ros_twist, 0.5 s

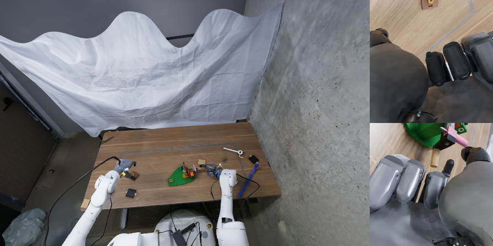R 528 -158 107, 9 98 -17, -33 19 93, 18, tips -67 -151 218, -66 -177 218, -31 -144 124, -10 -148 121, 4 -150 111. L 435 310 264, 3 4 -100, 99 15 3, 78, tips -63 118 228, -63 211 229, -23 143 133, -4 147 129, 11 154 118. Camera -90 -40 1311, 67 -1 -75, -6 -100 -3

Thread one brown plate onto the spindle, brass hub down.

right_twist: {linear: {x: 0.000, y: 0.000, z: 0.000}, angular: {x: 0.00, y: 0.00, z: 0.00}}
right_gripper: {position: 0.021}
right_thumb: {thumb_x: 0.000, thumb_y: 0.000, thumb_z: 0.000}
right_index: {index_x: 0.000, index_y: 0.000, index_z: 0.000}
right_middle: {middle_x: 0.000, middle_y: 0.000, middle_z: 0.000}
right_ring: {ring_x: 0.000, ring_y: 0.000, ring_z: 0.000}
right_little: {little_x: 0.000, little_y: 0.000, little_z: 0.000}
left_twist: {linear: {x: -0.010, y: 0.096, z: -0.073}, angular: {x: -0.02, y: 0.00, z: 0.35}}
left_gripper: {position: 0.080}
left_thumb: {thumb_x: 0.000, thumb_y: 0.000, thumb_z: 0.000}
left_index: {index_x: 0.000, index_y: 0.000, index_z: 0.000}
left_middle: {middle_x: 0.000, middle_y: 0.000, middle_z: 0.000}
left_ring: {ring_x: 0.000, ring_y: 0.000, ring_z: 0.000}
left_little: {little_x: 0.000, little_y: 0.000, little_z: 0.000}
